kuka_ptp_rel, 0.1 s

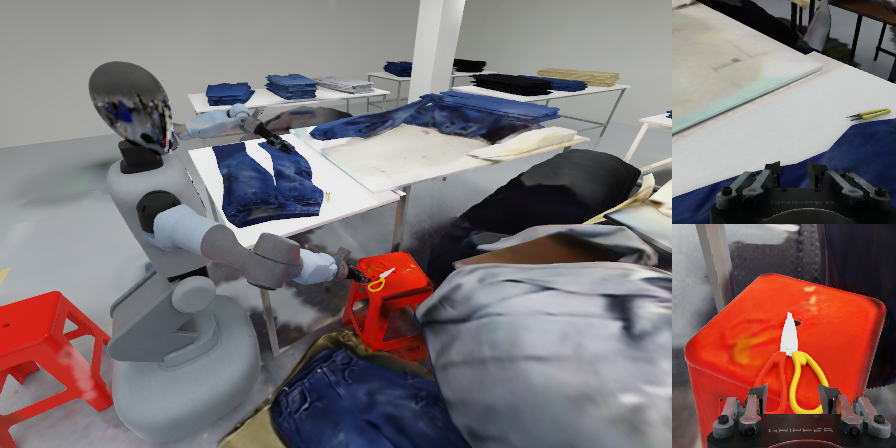R joints -155 -32 85 92 101 4 22, 625 -299 -210, 76 13 -64, 17 -99 0, 49. L joints 146 12 -131 -86 -63 40 48, 593 340 143, 58 -57 -58, -70 -72 0, 27. Camera 59 -1002 635, 43 72 -55, 86 -52 0

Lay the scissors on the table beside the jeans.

R: PTP_REL {A1 0.75, A2 -1.24, A3 -1.54, A4 -0.63, A5 1.48, A6 1.01, A7 -0.33}
R: GRIP(44.4)
L: PTP_REL {A1 0.04, A2 0.35, A3 0.13, A4 0.36, A5 0.23, A6 -0.71, A7 0.36}
L: GRIP(26.6)
